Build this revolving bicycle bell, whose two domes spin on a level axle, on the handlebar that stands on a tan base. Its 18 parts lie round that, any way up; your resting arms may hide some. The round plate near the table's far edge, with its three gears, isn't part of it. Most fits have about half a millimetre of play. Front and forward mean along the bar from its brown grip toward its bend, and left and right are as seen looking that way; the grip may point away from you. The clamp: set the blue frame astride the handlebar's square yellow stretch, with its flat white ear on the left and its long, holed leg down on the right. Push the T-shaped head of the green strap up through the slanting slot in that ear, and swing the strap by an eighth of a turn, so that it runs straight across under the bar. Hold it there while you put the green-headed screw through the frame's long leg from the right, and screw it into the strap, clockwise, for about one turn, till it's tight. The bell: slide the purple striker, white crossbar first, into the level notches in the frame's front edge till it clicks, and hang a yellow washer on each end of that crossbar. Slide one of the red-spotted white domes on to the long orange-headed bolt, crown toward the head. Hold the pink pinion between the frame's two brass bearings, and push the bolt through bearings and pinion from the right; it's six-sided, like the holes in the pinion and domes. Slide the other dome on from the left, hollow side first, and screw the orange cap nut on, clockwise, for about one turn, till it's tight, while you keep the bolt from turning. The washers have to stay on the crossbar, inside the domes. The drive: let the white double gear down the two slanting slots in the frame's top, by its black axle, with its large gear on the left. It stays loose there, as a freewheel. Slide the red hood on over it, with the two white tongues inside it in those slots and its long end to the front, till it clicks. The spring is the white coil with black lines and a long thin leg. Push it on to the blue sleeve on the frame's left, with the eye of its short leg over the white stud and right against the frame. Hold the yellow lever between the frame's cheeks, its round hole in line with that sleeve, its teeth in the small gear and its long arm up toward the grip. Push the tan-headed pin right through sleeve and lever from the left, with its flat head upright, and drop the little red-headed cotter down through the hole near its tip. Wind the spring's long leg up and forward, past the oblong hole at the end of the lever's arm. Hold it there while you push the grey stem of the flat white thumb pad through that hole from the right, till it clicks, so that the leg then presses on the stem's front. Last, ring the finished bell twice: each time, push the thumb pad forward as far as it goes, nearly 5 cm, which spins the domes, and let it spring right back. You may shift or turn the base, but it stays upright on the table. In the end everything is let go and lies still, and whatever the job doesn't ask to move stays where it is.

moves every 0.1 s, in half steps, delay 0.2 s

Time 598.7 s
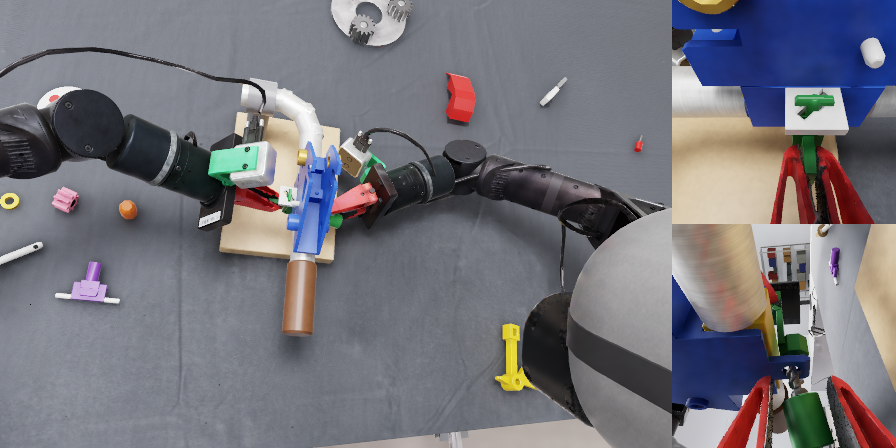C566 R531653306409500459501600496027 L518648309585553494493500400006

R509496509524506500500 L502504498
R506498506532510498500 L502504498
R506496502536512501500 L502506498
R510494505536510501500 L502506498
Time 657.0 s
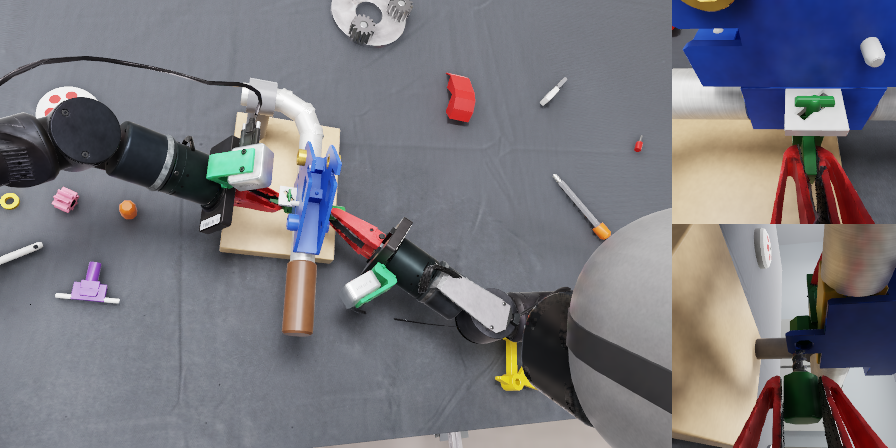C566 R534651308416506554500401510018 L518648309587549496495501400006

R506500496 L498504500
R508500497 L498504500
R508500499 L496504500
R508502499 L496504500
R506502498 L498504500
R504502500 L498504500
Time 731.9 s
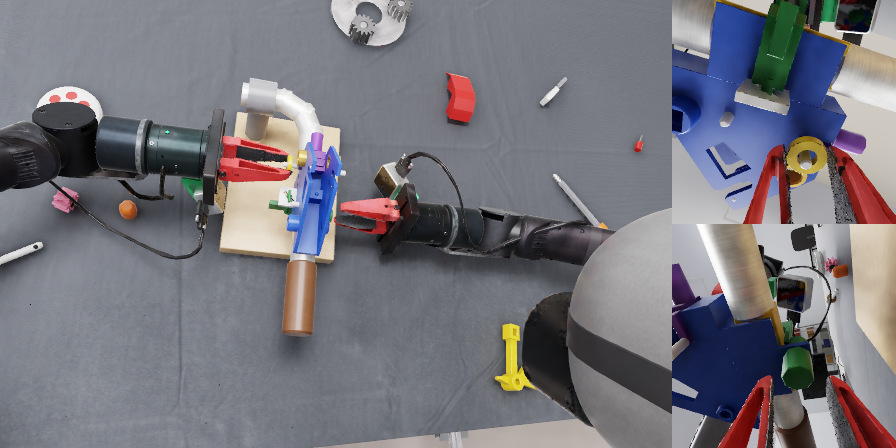C566 R537652308400494499494597477026 L519633316600498496504529595021

hold
L502500500
L502502502
hold
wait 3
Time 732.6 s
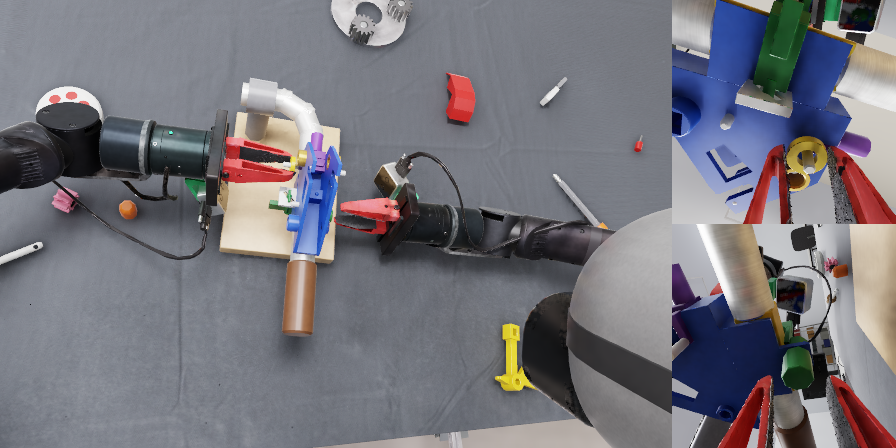C566 R537652308400494499494597477026 L520633316600497496505529595021

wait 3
L500498500500500500514
L498496502500500500506
hold
hold
L492500501
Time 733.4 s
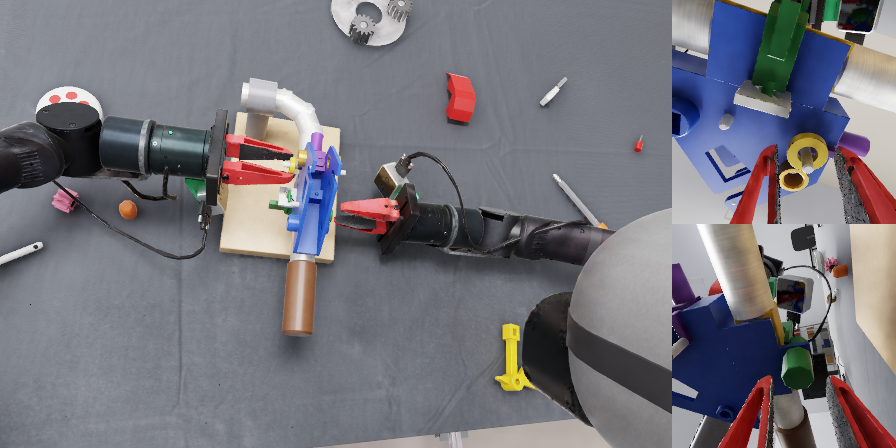C566 R537652308400494499494597477026 L520633316600497496505529595027

L486500503
L484500503
L486498503
L490498501
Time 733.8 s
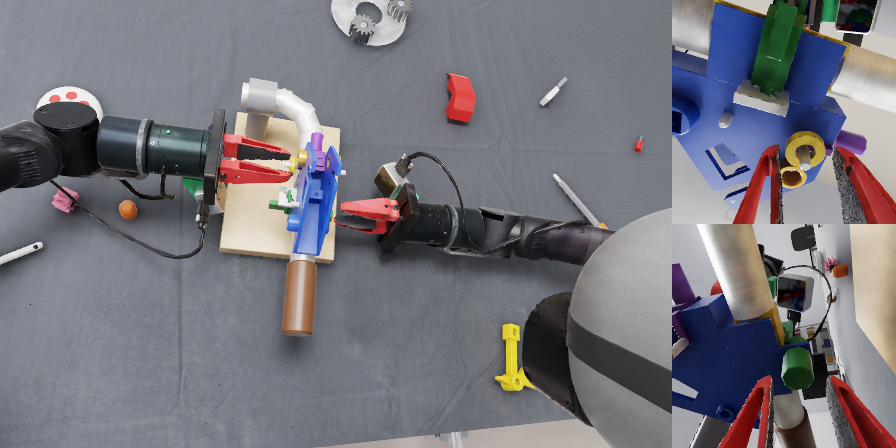C566 R537652308400494499494597477026 L519633316600497496505529595027

L488498501
L486496501
L486498503
L486498503
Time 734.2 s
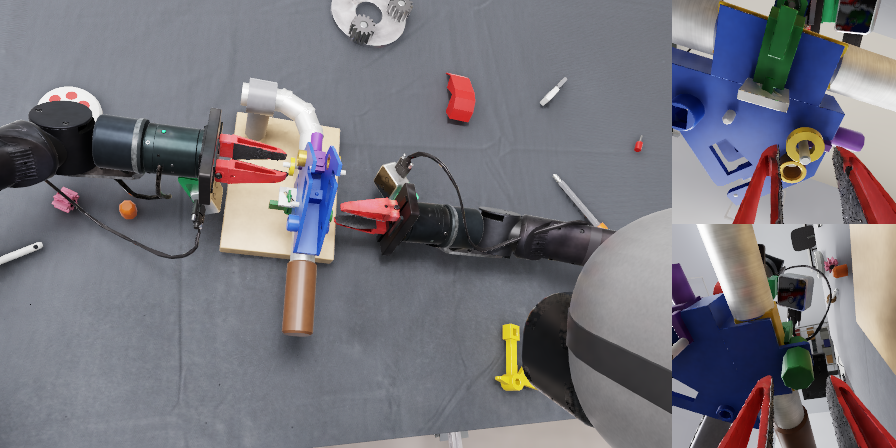C566 R537652308400494499494597477026 L517633316600497495505529595027

L488498503
L488496503
L490496503
L490496503
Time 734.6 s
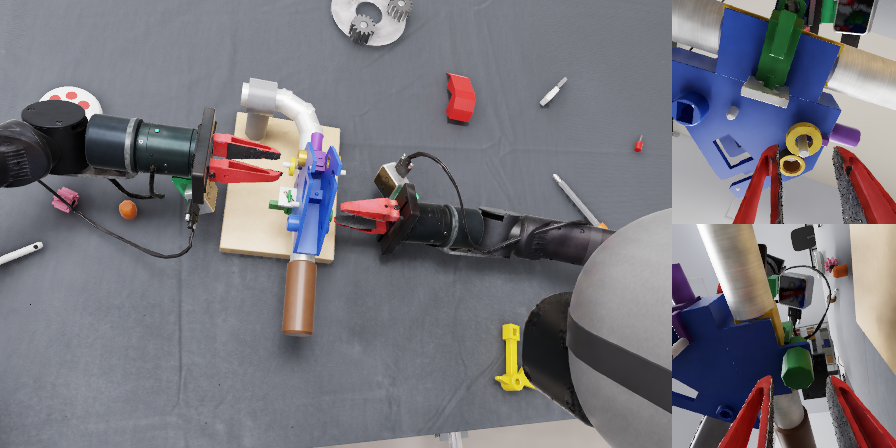C566 R537652308400494499494597477026 L516634316600497495505530595027

L492496503
L490496503
L490496501
L490496503
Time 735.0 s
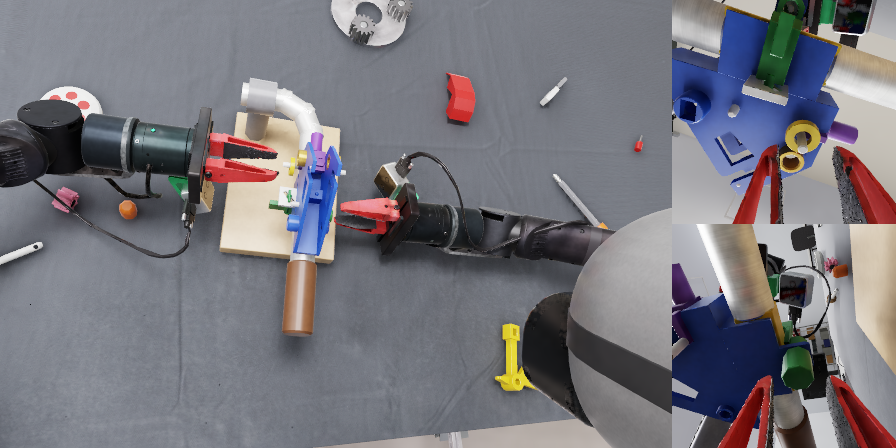C566 R537652308400494499494597477026 L515634316600497495505530595027

L490496503
L490496503
L490494503
L490494503
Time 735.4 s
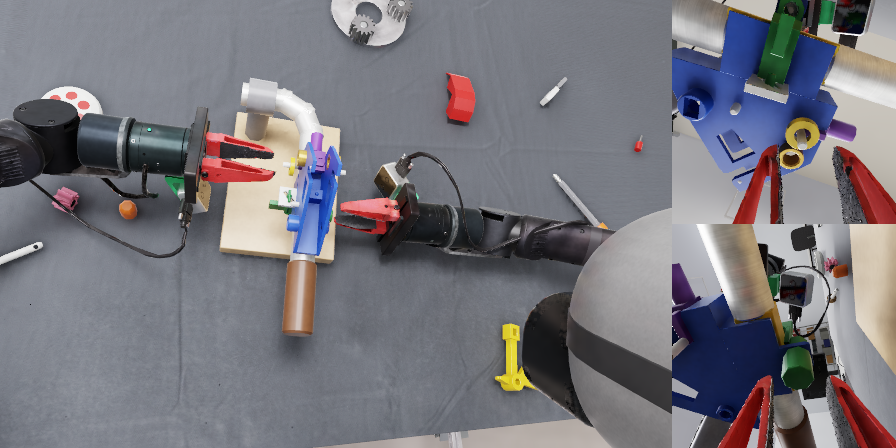C566 R537652308400494499494597477026 L514634316600497495505530595027

L490496503
L492496503
L494496502
L496496502
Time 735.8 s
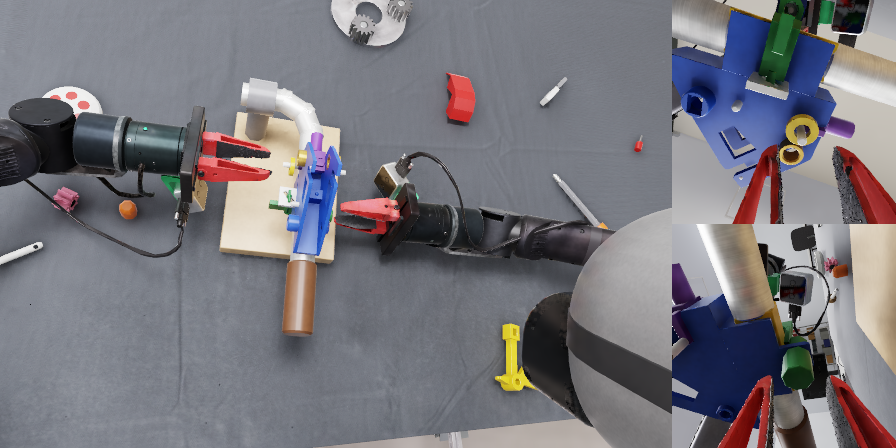C566 R537652308400494499494597477026 L513634316600498496505530595027

L496496502
L496496502
L496496502
L498496502
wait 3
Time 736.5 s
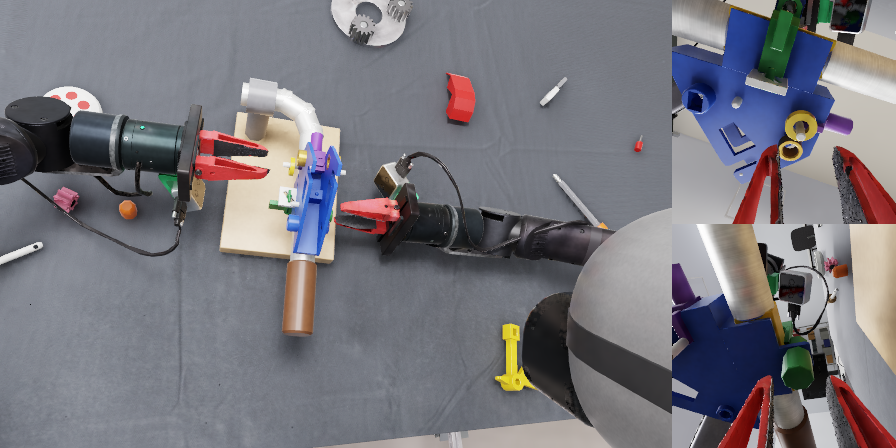C566 R537652308400494499494597477026 L512633317600498496505529595027

hold
R502500500502500498500
R510498499508498497500
R522496498520496495500
R534494499531494494500
R544492497539492491500
R556492498547490489500
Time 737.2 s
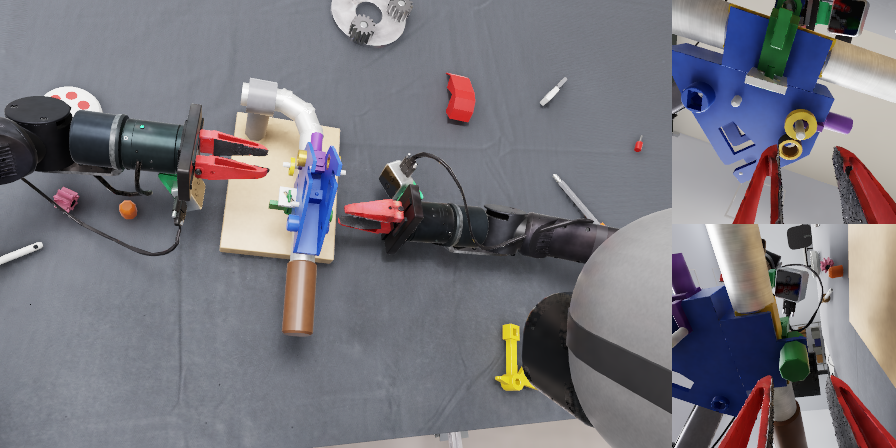C566 R540652307400497496497599489026 L512633317600498496505529595027

R566494501555488488500
R576498502559486484500
R582498502563484483500
R590500507568482481500
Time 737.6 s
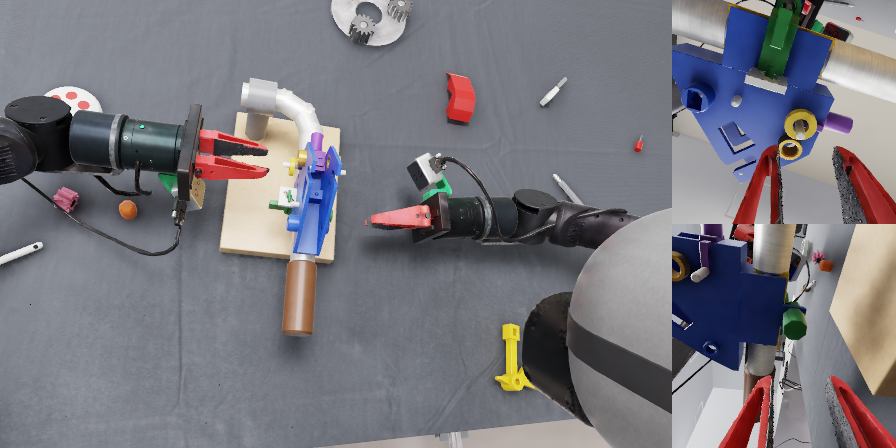C566 R551652305401509487505596526026 L512633317600498496505529595027

R597504511568480479500
R603504514570480477500
R609506518570480475500
R613506520568478473500
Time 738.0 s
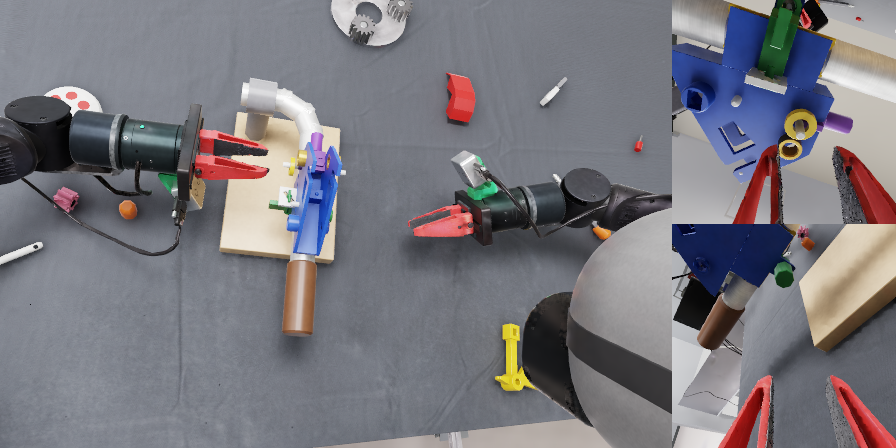C566 R568654306406530482510572569026 L512633317600498496505529595027

R614504527566480471500
R612500530564480471500
R612496532562480471500
R610494534556480470500
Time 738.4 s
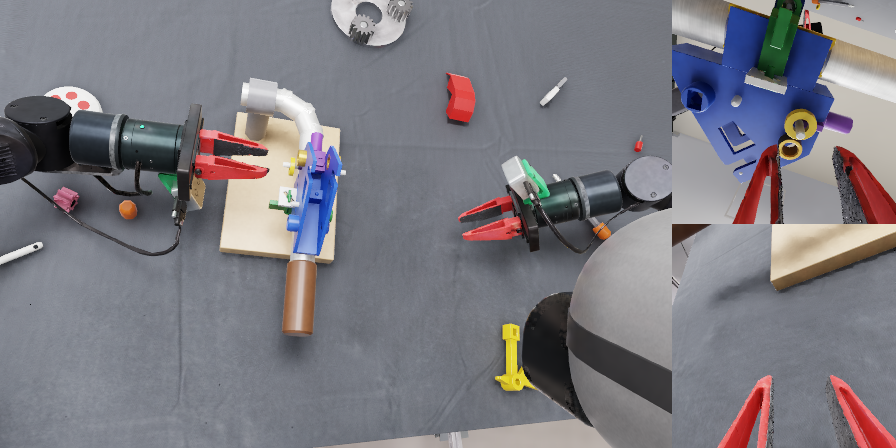C566 R589656309418556487505530595026 L512633317600498496505529595027

R604490532552482470500
R596486533548484471500
R586484528540486475500
R574484526534490478500
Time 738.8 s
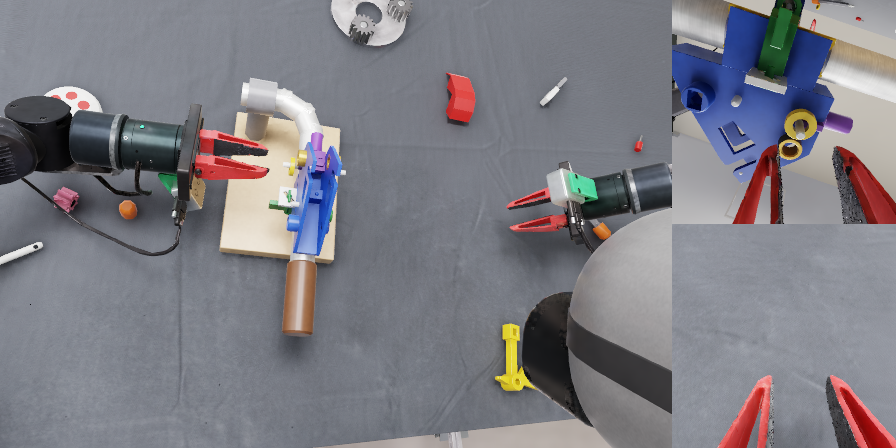C566 R608656316432574501493492599026 L512633317600498496505529595027

R561484521527492482500
R545486513519494485500
R527490508513496491500
R510494503506498496500
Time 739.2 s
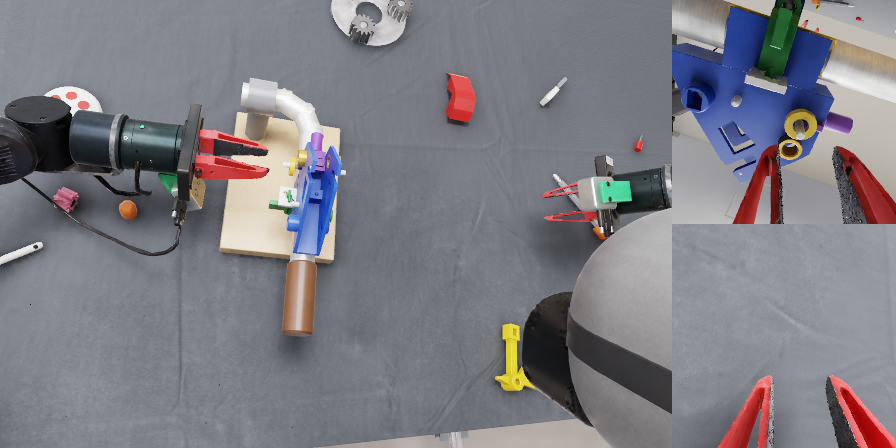C566 R620653320442581512485475596026 L512633317600498496505529595027

hold
hold
hold
hold
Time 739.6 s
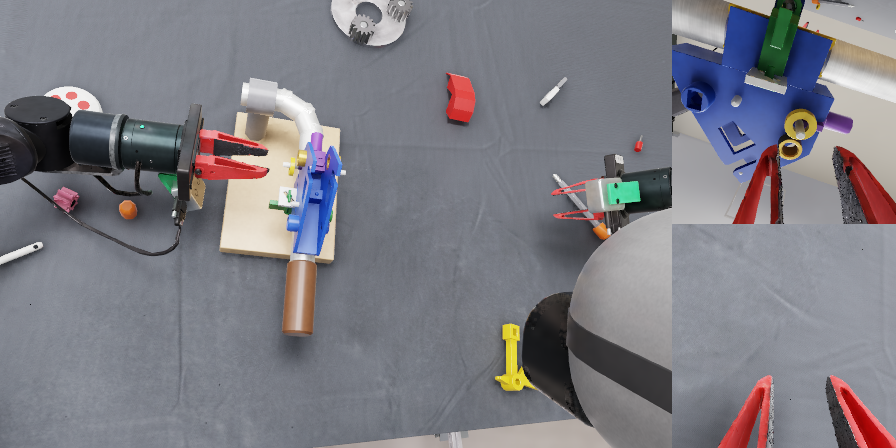C566 R621653320444582513483473595026 L512633317600497496505529595027

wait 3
R506504500502498498500
R524512504509494493500
R550524506517492485500
R576534506524488476500
R598540501528484468500
R614540500533480462500
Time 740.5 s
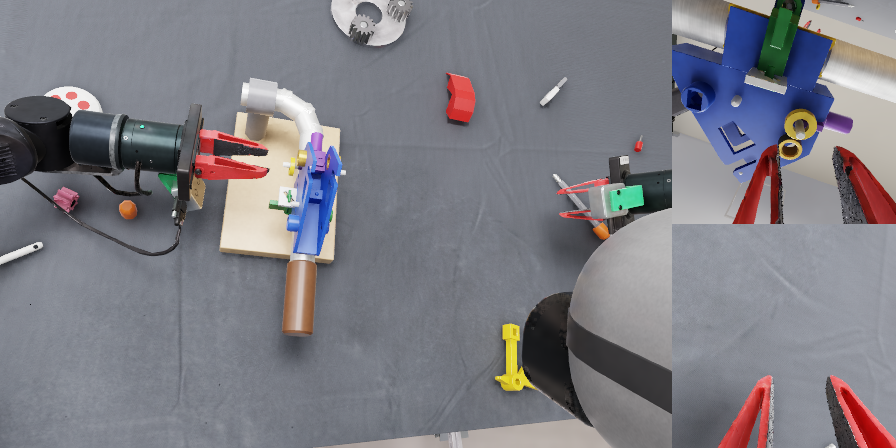C566 R629656322451585520473463589026 L512633317600497496505529595027

R627538493533476458500
R633532488531472454500
R636524482530468450500
R632516478526466448500
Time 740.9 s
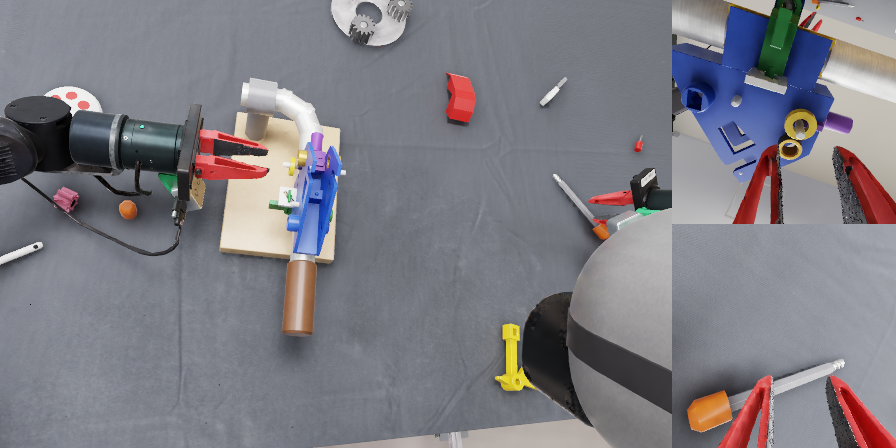C566 R652662324471589535444454569026 L512633317600497496505529595027

R624508473522466449500
R612502474518468453500
R598498473513470457500
R578494474509474465500
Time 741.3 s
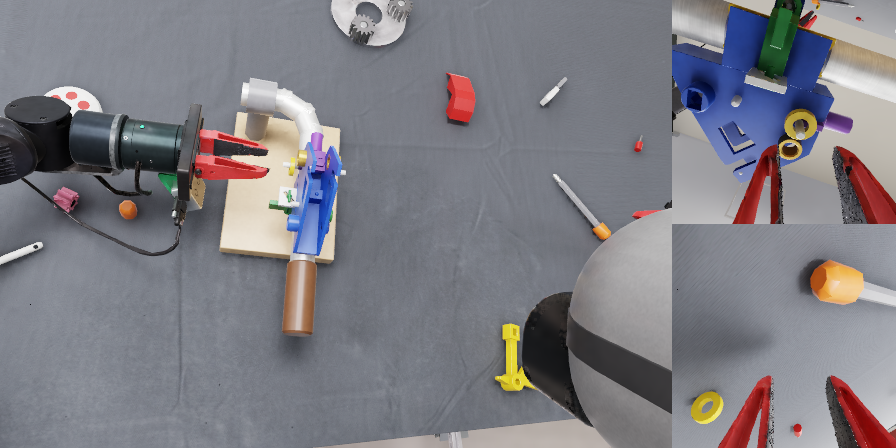C566 R675663321492588548415469542026 L512633317600497496505529595027

R560496478506482474500
R539498485503490484500
R519502489501496492500
R508502495
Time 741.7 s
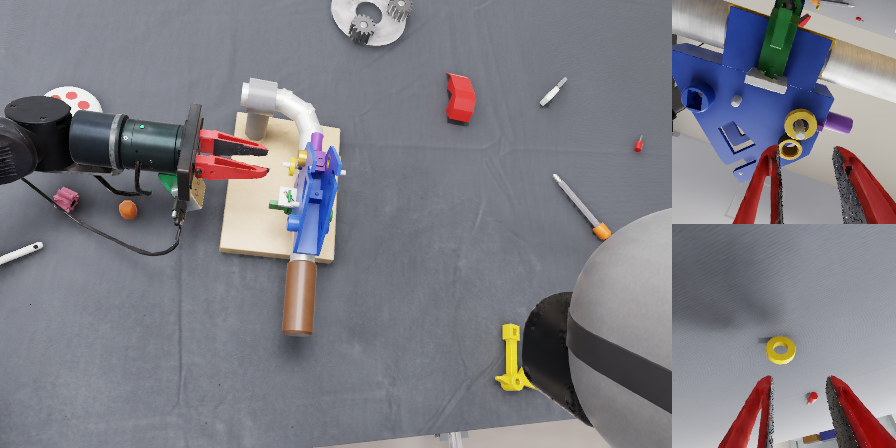C566 R686661318501585552405485528026 L512633317600497496505529595027

R502504496
R502504498
R502504498
hold
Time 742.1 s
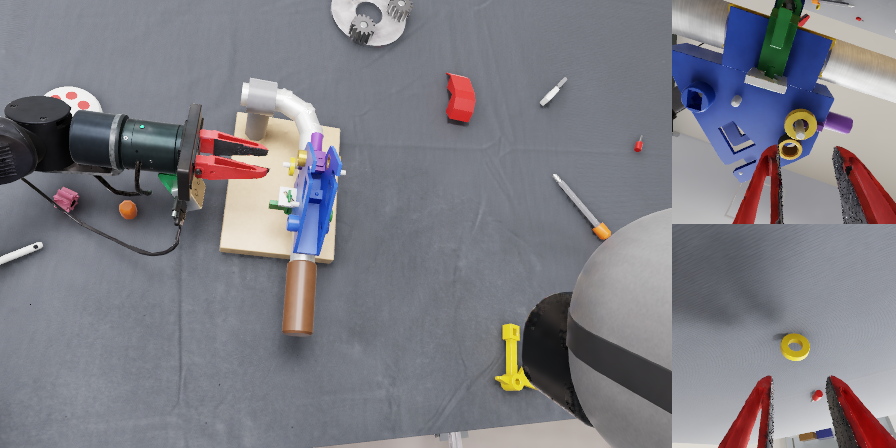C566 R687661318502585552405486527026 L512633317600497496505529595027

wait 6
R500508504500504500513
R499516510502508500513
R497520512502506500508
R491522511500504500500
R493520510500504500500
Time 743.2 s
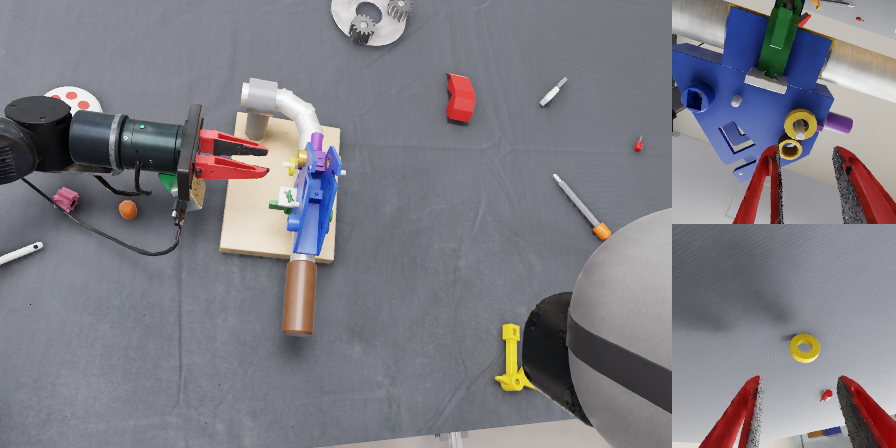C566 R688663319505585553406485531039 L512633317600497496505529595027

R493518510502504500500
R495514508
R495514508500502500500
R497512508
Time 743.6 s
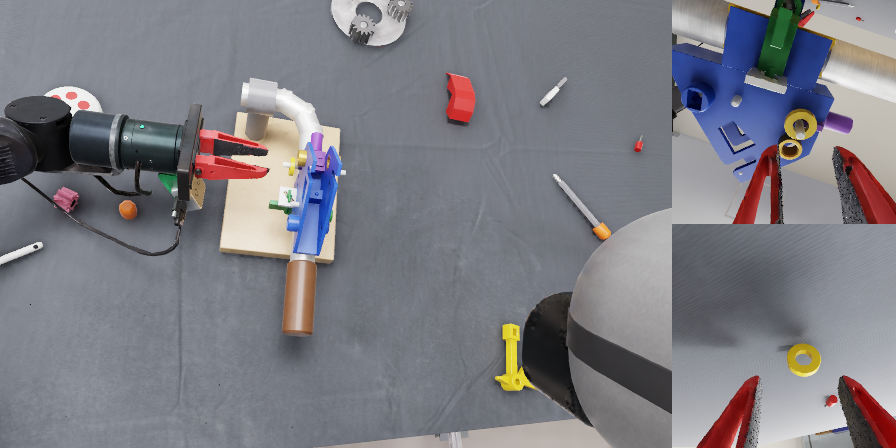C566 R688666320506584554407485534039 L512633317600497496505529595027

R495512508
R496512506500502500500
R496510506
R496510506
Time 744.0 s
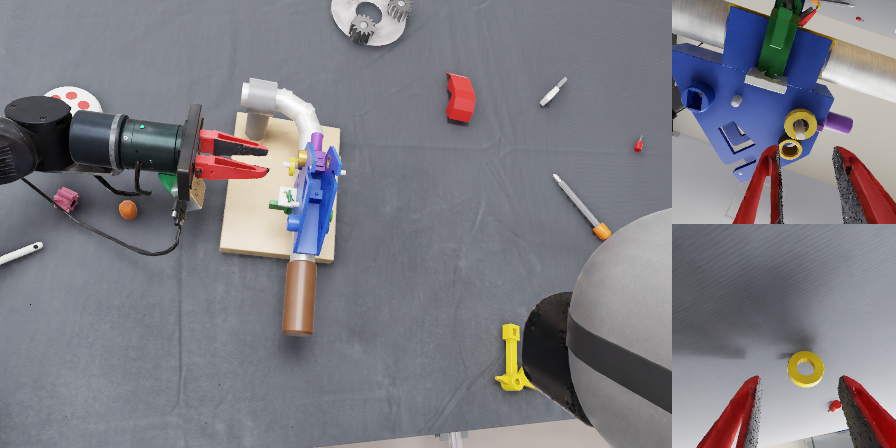C566 R688668322507584554408485536039 L512633317600497496505529595027

R498508506
R496506506
R496506504
R496506506
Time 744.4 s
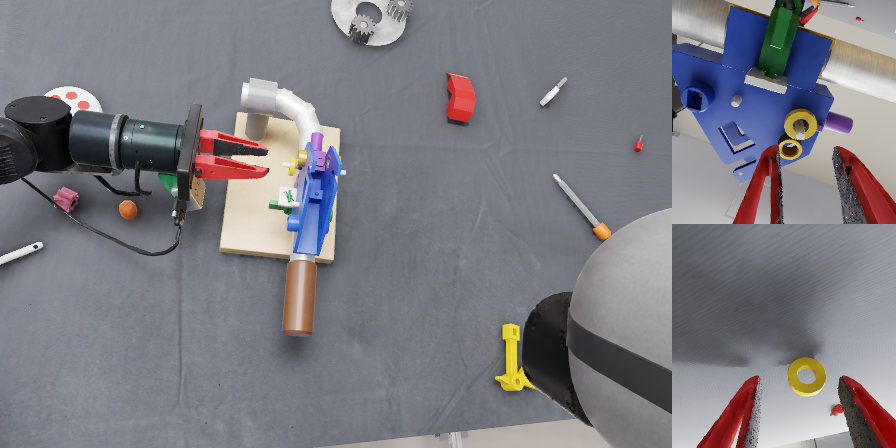C566 R688669322507584554408485536039 L512633317600497496505529595027

R496506504
R496506506
R496506506
R496506506
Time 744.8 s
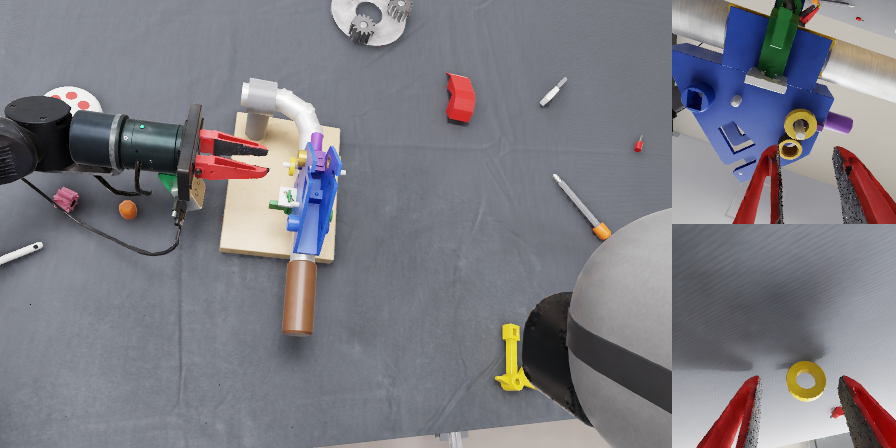C566 R688670323508584554408485536039 L512633317600497496505529595027

R496506504
R496506504
R496506506
R496506506
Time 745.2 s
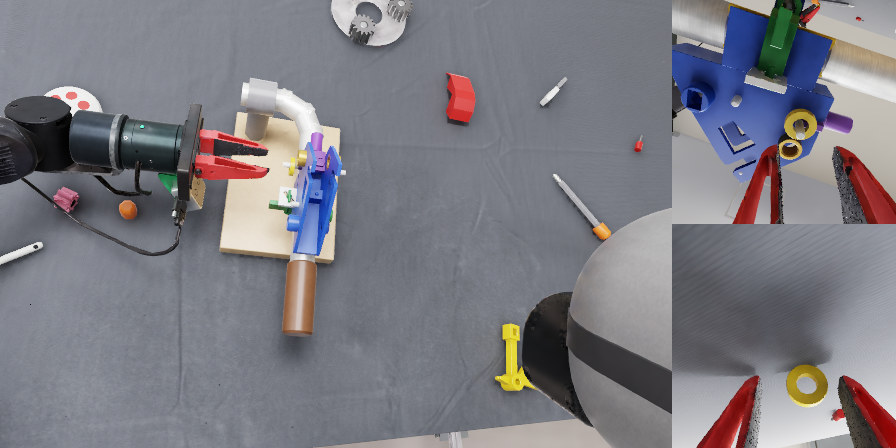C566 R688671323508584553408485537039 L512633317600497496505529595027

R494504504
R494504502
R496502502
R496502502
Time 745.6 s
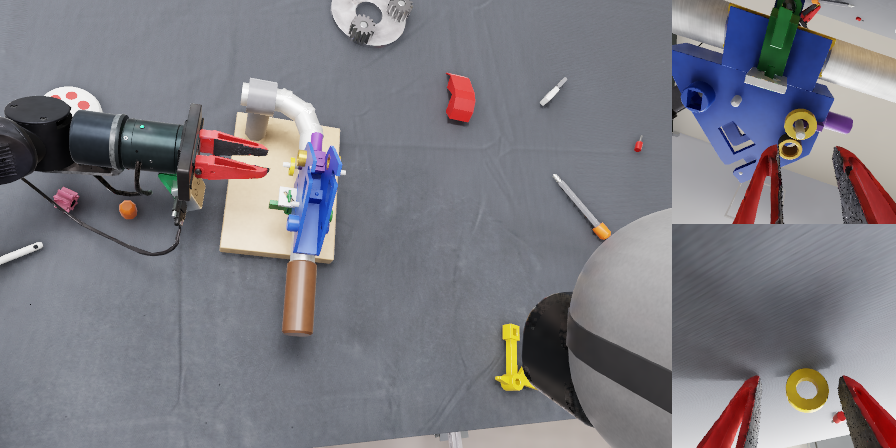C566 R688671324508584554408485536039 L512633317600497496505529595027

R496502502
R496500502
hold
hold
hold
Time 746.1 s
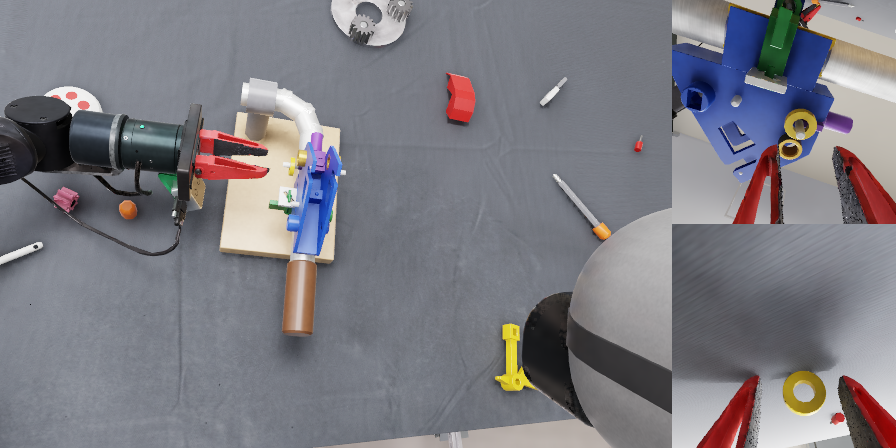C566 R688672324507584554408485536039 L512633317600497496505529595027

R498500502502500500460
R500500502502500500460
R500502498500500500476
R498502498500500500479
R500502498500500500479
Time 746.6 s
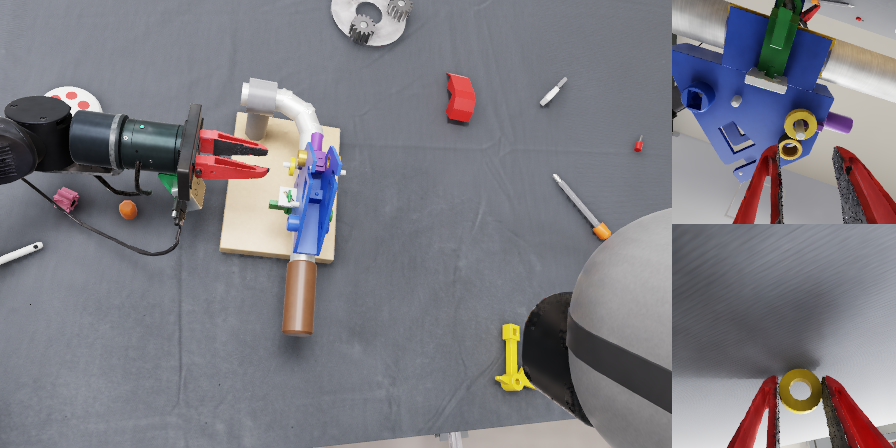C566 R688671324508584554408485536021 L512633317600497496505529595027

R500502498500500500479
hold
hold
hold
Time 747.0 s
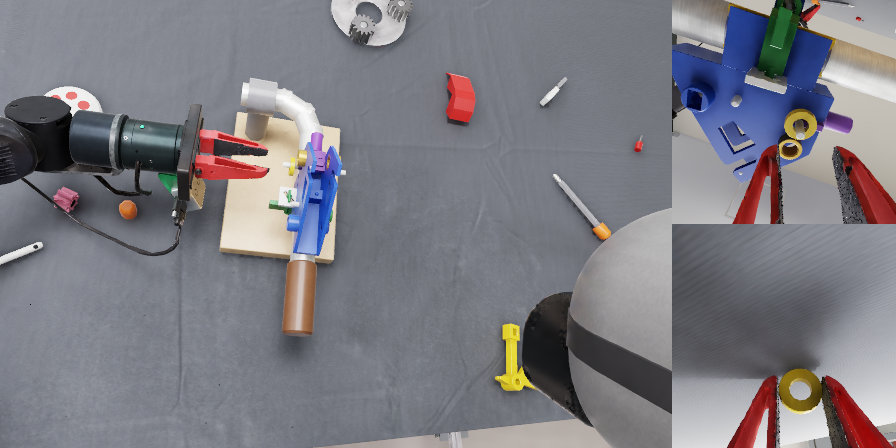C566 R688671324508583555408485536021 L512633317600497496505529595027

hold
R500488498
R502476498
R502466502
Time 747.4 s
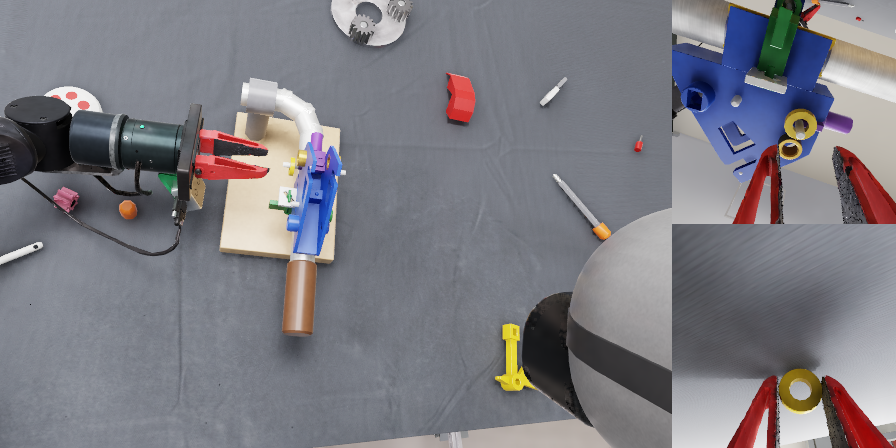C566 R688671324507584554408485536021 L512633317600497496505529595027

R510464507
R512462507
R510460505
R508460505
